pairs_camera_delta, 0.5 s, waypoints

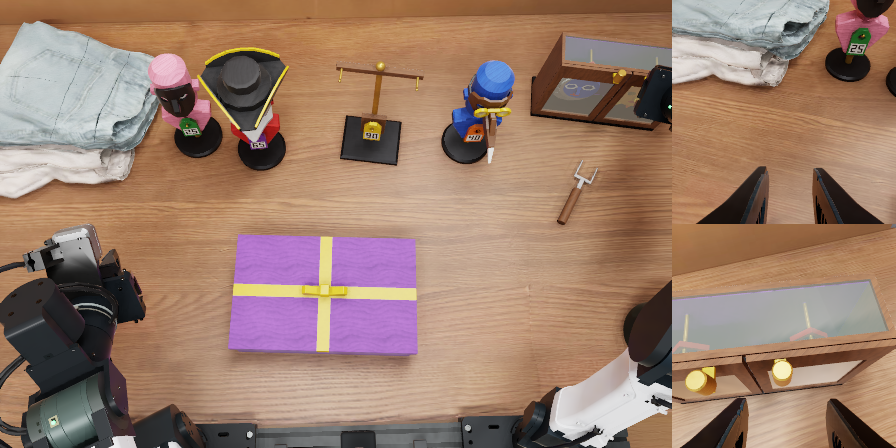R 473 -200 818, 19 -46 87, 97 25 -8, 37. L -293 46 719, -17 -57 80, 98 -20 6, 22. Camera 899, 0 -33 -94

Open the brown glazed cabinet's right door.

R: position x=+5 y=-17 z=+29 rotation rx=+0.0 ry=-0.6 rz=-0.2 grip=+1 | L: position x=+0 y=+0 z=+0 rotation rx=+0.1 ry=+0.0 rz=+0.1
